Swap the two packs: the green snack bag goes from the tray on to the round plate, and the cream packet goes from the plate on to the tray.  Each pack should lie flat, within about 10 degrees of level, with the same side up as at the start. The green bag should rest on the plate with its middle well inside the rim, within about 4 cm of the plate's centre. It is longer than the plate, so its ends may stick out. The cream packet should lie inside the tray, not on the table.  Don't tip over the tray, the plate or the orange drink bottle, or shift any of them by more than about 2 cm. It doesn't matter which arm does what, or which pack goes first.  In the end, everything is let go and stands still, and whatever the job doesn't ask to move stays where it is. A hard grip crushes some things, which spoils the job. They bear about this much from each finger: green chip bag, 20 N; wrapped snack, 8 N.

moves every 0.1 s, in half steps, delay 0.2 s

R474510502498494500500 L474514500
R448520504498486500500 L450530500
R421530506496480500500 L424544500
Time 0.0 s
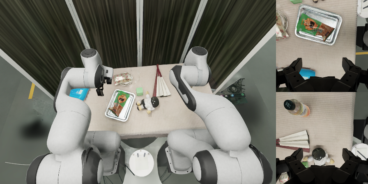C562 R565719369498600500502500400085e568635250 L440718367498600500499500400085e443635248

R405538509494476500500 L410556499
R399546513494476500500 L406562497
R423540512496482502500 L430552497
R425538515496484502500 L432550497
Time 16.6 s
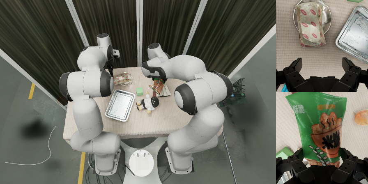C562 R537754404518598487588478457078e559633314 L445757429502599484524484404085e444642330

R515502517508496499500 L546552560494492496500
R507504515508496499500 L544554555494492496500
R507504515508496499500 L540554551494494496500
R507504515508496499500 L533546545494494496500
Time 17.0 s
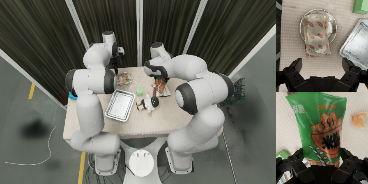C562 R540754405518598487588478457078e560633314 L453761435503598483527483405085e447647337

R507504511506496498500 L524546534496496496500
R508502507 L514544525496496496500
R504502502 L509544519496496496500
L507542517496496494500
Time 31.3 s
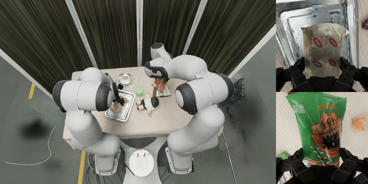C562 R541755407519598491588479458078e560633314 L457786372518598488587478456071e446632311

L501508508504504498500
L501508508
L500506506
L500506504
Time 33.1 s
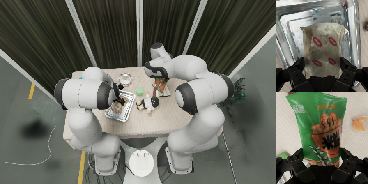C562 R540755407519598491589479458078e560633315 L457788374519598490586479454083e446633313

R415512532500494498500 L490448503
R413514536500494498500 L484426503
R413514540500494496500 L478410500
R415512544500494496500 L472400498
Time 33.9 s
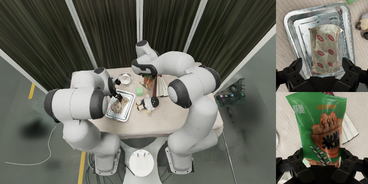C562 R513756415517598491592481465078e553639326 L452771376519598490585478452085e442629298

R412514552502490494500 L421434460
R414512552503490492500 L419444456
R412514554503490492500 L417456454
R410516554505492492500 L419464452
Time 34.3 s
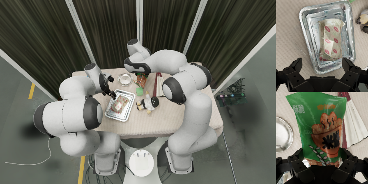C562 R500757419518598492593481469078e548645333 L440761374519598490586479454085e439627288

R410516554504492494500 L421468452
R410524554504492494500 L431474455
R410530554504492494500 L443480460
R412534556504492494500 L452484464
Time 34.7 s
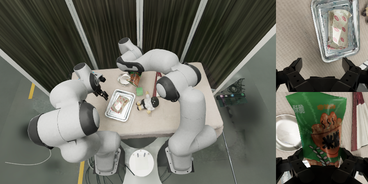C562 R487759424519598492594480474078e541653339 L428757370519598490587479455085e437627281

R418548552504490494500 L470490470
R424562551504490494500 L486492475
R432570549504490494500 L495496480
R451578543504492494500 L501496482
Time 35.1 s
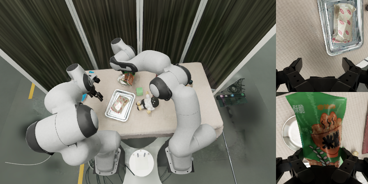C562 R475765428519598493595480478078e535663345 L421755368519598490587479455085e437627278

R467576536506492494500 L501498482
R482568531506492494500 L501498482
R488556529508492495500 L501496484
R488538529508494497500 L503496490
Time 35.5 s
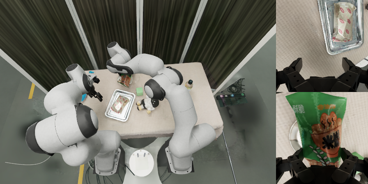C562 R469777430520598491596478480078e530674349 L421755367518598489586479454085e437627277

R488528529510494497500 L502496494
R490524527510494499500 L504498500
R490522525512494497500 L504500502
R492522525512494497500 L504502504
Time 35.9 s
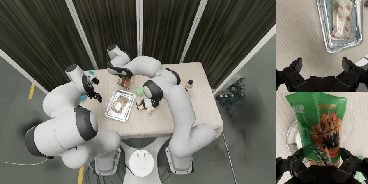C562 R469782431521597490595478480078e529679351 L421754365519598490586479454085e437628275

R492522525512494499500 L502502504
R490522525512494499500
R492520525512494499500
R492514525512494499500 L498502502
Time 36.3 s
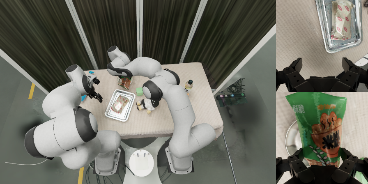C562 R469785431521597490595478481078e528680351 L422754365519598490586479453085e437628275

R492508525512494499500 L498502502
R492504525512494497500
R492504525512494497500
R492504523512494497500
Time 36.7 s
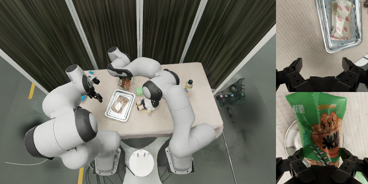C562 R469787431521597490596478481078e528681352 L422754365519598490586479453085e437628275

R493504520510494499500
R493502512506496498500
R497500508
R500498504
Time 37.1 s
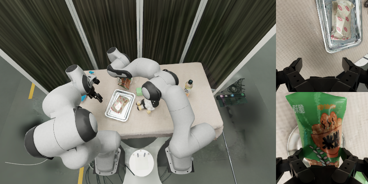C562 R468787433522597495596478482078e527682351 L422754365519598490586479454085e437628275

L498500504
L498500504
L498500504
hold
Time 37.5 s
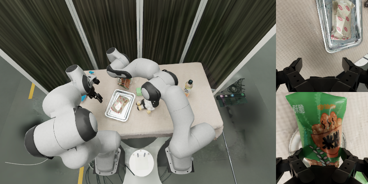C562 R467787434522597496596478482078e526682351 L422755365519598489586478454085e437628275

hold
hold
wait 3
R502500496498502500507
R502500496500502500507
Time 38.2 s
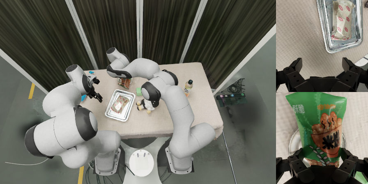C562 R468787434522597496596477482078e526682351 L421755365519598489586479454085e437628276

hold
hold
hold
hold
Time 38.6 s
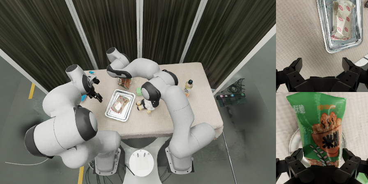C562 R468787434522597496596477482085e526682351 L421755365519598489586479454085e437628276

hold
hold
hold
hold
R496478498
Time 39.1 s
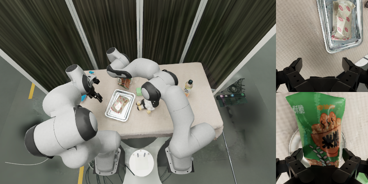C562 R468788434522597496596477481085e526682351 L421755365519598489586479454085e437628276

R490456499
R484422501
R476392500
R472376500
R468370500
R470388498
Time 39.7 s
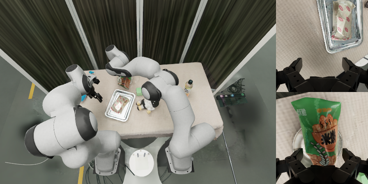C562 R466777435522597497596478481085e526679350 L421755366519598490586479454085e437628276

R472410496
R478446496494496502500
R484474495494496504500
R486490495494496504500
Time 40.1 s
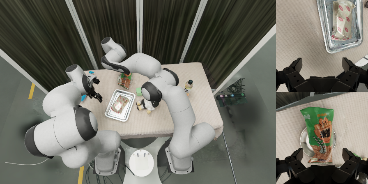C562 R463762436523597498595477480085e526676348 L421755366519598490586479454085e437628276

R488498493494496504500
R490498495494496502500
R490498495494496502500
R490498497494496502500
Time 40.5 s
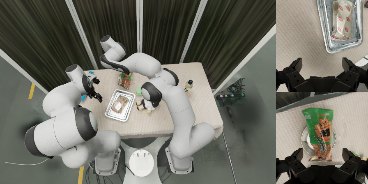C562 R463761435523597498595477480085e526676348 L421755366519598490586479454085e437628276

R490498501
R492500501
R496502504
R498504502
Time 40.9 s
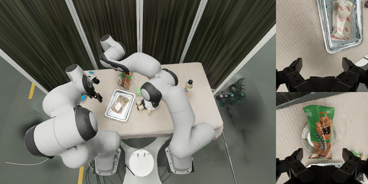C562 R462760435522597496596478482085e525677348 L421755365519598490586479454085e437628276

hold
hold
R504498500
R504496500
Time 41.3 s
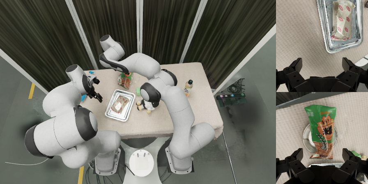C562 R461761435522598495596478483085e524678348 L422755365518598489586479454085e437628276

R504496500
R504498500
hold
hold
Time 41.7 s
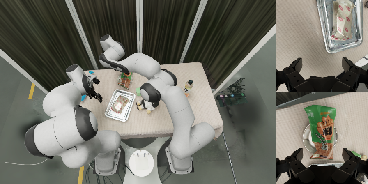C562 R461761435522598495596478482085e524678348 L422755365518598489586479454085e437628276

hold
hold
hold
hold
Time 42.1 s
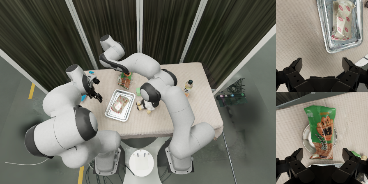C562 R462761435522597496596478482085e524678348 L422755365518598489586479454085e437628276

hold
hold
hold
hold
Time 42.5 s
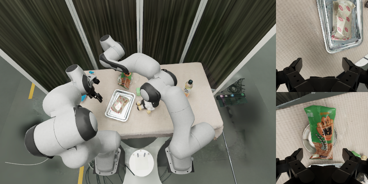C562 R462761435522597496596478482085e524678348 L422755365518598489586479454085e437628276

done
